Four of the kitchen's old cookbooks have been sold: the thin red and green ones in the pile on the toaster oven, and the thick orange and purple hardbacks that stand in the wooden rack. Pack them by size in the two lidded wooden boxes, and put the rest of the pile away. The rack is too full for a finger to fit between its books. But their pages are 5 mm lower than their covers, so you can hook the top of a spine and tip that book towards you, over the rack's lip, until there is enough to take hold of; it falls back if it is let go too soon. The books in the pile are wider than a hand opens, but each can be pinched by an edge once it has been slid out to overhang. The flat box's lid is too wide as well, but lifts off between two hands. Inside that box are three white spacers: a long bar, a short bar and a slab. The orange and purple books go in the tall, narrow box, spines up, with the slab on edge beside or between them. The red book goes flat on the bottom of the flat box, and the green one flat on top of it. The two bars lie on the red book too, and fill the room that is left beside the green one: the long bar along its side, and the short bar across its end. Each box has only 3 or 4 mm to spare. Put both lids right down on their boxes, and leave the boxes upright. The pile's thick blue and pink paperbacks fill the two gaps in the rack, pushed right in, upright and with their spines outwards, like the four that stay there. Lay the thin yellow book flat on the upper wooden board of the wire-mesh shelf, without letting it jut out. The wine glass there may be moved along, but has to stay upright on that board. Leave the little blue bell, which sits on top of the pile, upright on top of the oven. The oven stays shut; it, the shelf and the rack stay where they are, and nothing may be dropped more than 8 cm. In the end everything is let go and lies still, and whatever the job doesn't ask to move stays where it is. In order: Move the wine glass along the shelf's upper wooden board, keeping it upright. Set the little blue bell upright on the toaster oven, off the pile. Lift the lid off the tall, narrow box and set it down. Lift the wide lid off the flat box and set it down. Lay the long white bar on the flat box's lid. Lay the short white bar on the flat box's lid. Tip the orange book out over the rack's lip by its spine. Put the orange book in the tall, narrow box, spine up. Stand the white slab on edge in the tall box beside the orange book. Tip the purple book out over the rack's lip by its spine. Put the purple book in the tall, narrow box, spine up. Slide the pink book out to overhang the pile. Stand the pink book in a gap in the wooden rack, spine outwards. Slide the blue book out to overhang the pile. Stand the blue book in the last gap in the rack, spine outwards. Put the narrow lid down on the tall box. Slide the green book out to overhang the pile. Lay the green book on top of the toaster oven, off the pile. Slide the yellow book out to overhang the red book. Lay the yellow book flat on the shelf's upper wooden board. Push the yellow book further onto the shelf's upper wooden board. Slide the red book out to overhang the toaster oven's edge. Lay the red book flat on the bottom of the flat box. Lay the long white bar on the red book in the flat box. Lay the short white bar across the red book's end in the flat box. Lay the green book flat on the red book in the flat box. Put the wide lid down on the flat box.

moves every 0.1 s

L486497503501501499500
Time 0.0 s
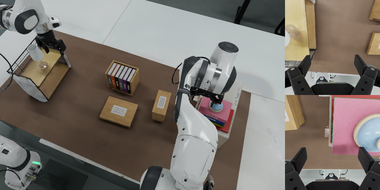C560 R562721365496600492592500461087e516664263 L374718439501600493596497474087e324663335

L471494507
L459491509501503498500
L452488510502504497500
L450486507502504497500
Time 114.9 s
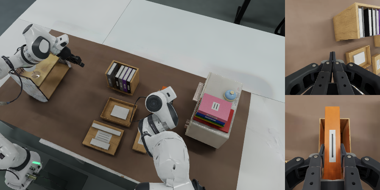C560 R520762395518582554596498471027e511662257 L402749446555584502575452454001e324664337

R494514499
R494515499503500501490
R494516499503500501490
R495513499
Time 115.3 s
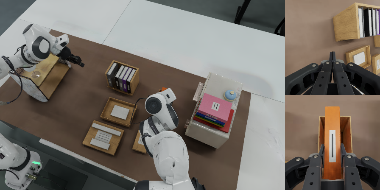C560 R520764395518582555596498471027e511662258 L403749446555584502575452454001e324664337

R495510499
R494506500
R494504500
R494504500
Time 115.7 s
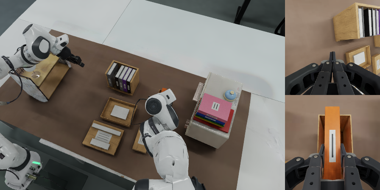C560 R520765395518582555596499471027e511662259 L403749446555584502575452454001e324664337

R494504500
R495504499
R497503499
R499502499
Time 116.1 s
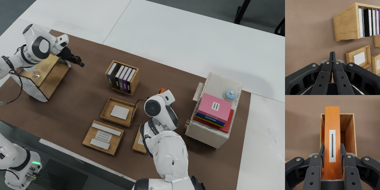C560 R518766395517581556596500471027e511663259 L403749446555584502575452454001e324664337

hold
hold
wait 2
R497501501
R495502502
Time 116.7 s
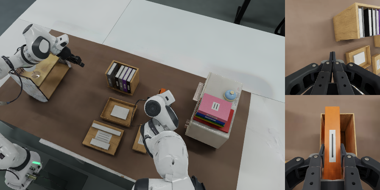C560 R518767395517581556596500471027e511663259 L403749446555584502575452454001e324664337

R493503504
R492504505
R494503505
R496502505
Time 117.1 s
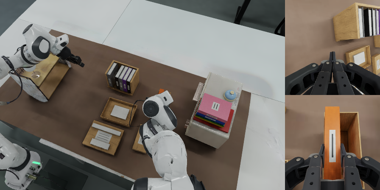C560 R516768395517581556596500471027e510663260 L403749446555584502575452454001e324664337

R499500505
R500499505
R500498505
R500498505
R500498505
R500499504
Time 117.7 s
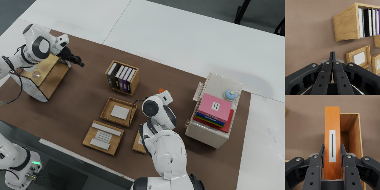C560 R516768396517581556596500471027e510663260 L403749446555584502575452454001e324664337

R500500503
hold
hold
hold
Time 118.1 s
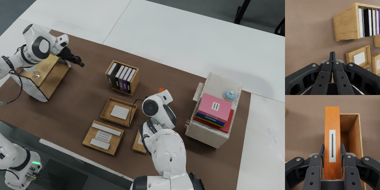C560 R516768396517581556596500471027e510663261 L403749446555584502575452454001e324664337

hold
hold
R499499499500500501514
R499499499500500501506
R499499499500500501506
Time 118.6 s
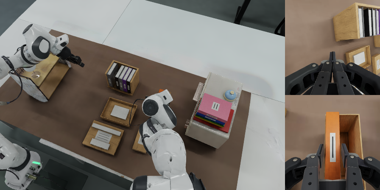C560 R516768397517581556596500471034e510663261 L403749446555584502575452454001e324664337

R499500498
R499503496
R499504495
R499504495
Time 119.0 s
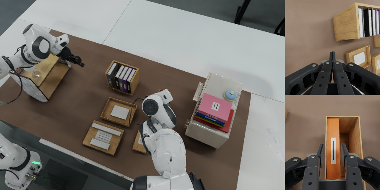C560 R516767397517581557596500471033e510663261 L403749446555584502575452454001e324664337

R500504495
R500503496
R500502497
hold
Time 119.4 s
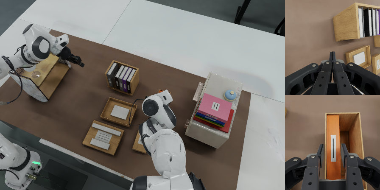C560 R516768396517581556596501470033e510663261 L403749446555584502575452454001e324664337

hold
R501498499500499500511
R501498500500499500511
R500498499500500500510
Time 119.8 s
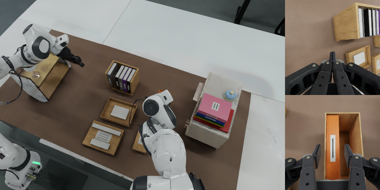C560 R516768396516581556596501471044e510663261 L402749446555584502575452454001e324664337

hold
hold
hold
hold
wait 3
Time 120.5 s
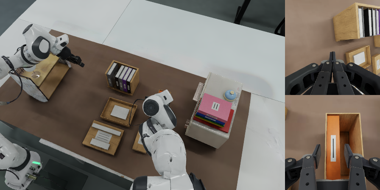C560 R516768396516581556596501471044e510663261 L403749446555584502575452454001e324664337

hold
hold
hold
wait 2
R498485504499495497500
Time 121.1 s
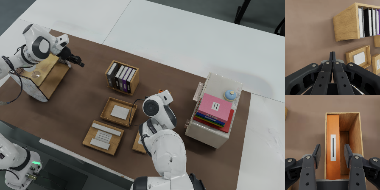C560 R516768396516581556596501471044e510663260 L403749446555584502575452454001e324664337

R495470507498490495500
R487472515495478490514
R480478523492467486514
R475490529490460483523
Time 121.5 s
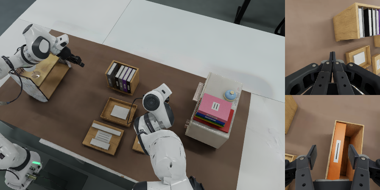C560 R512760398511583555599492492058e510662258 L403749446555584502575452454001e324664337

R474499534489457481511
R473506535490456482518
R472512537491457484508
R469519531493459489513
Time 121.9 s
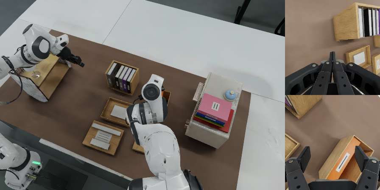C560 R503759403501587549591478536077e507663262 L402749446555584502575452454001e324664337

R466524525494461492505
R463529514496463498509
R462531505497465502500
R461536494499468508505
